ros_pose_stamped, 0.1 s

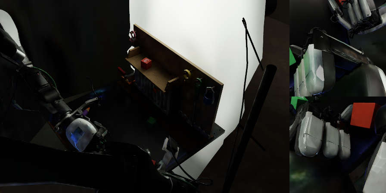R 395 -205 17, 38 20 -90, 46 -89 0, 28, tips 37 98 65, 38 43 71, 24 73 2, 39 70 -12, 51 69 -27. L 318 -29 17, 42 -2 -91, -5 -100 0, 28, tips 11 -102 87, 10 -47 88, 14 -77 23, 30 -77 13, 48 -76 3. Camera 55 -595 775, 47 58 -67, 77 -63 0
right_pose: {position: {x: 0.3950, y: -0.2049, z: 0.0168}, orientation: {x: -0.948, y: -0.229, z: -0.214, w: 0.051}}
right_gripper: {position: 0.0285}
right_thumb: {thumb_x: 0.0369, thumb_y: 0.0976, thumb_z: 0.0647}
right_index: {index_x: 0.0385, index_y: 0.0426, index_z: 0.0711}
right_middle: {middle_x: 0.0238, middle_y: 0.0727, middle_z: 0.0024}
right_ring: {ring_x: 0.0386, ring_y: 0.0703, ring_z: -0.0117}
right_little: {little_x: 0.0515, little_y: 0.0686, little_z: -0.0271}
left_pose: {position: {x: 0.3183, y: -0.0286, z: 0.0171}, orientation: {x: 0.976, y: -0.024, z: 0.216, w: 0.007}}
left_gripper: {position: 0.0280}
left_thumb: {thumb_x: 0.0110, thumb_y: -0.1015, thumb_z: 0.0868}
left_index: {index_x: 0.0100, index_y: -0.0474, index_z: 0.0875}
left_middle: {middle_x: 0.0139, middle_y: -0.0770, middle_z: 0.0233}
left_ring: {ring_x: 0.0305, ring_y: -0.0767, ring_z: 0.0130}
left_little: {little_x: 0.0483, little_y: -0.0757, little_z: 0.0034}

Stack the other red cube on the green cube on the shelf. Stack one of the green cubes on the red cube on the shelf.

right_gripper: {position: 0.0000}
left_pose: {position: {x: 0.3225, y: -0.0274, z: 0.0184}, orientation: {x: 0.975, y: -0.020, z: 0.220, w: 0.007}}
left_gripper: {position: 0.0000}
